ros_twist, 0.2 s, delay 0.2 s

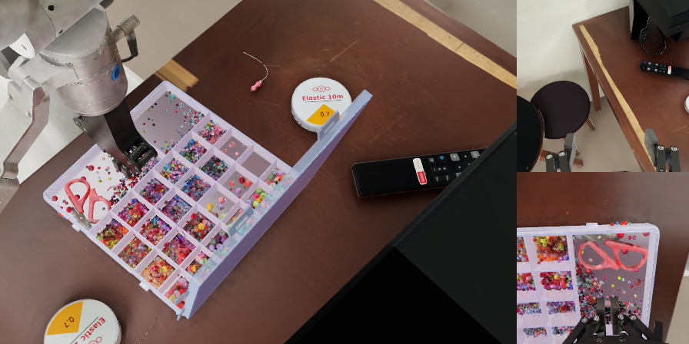R 196 -49 15, 0 0 -100, -100 -6 0, 5. L 255 441 285, 75 -29 -59, -37 -93 -1, 71. Camera 491 -169 555, -30 34 -89, 74 67 0

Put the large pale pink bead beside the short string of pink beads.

right_twist: {linear: {x: 0.008, y: 0.002, z: 0.009}, angular: {x: 0.04, y: -0.02, z: -0.01}}
right_gripper: {position: 0.000}
left_twist: {linear: {x: 0.000, y: 0.000, z: 0.000}, angular: {x: 0.00, y: 0.00, z: 0.00}}
left_gripper: {position: 0.071}
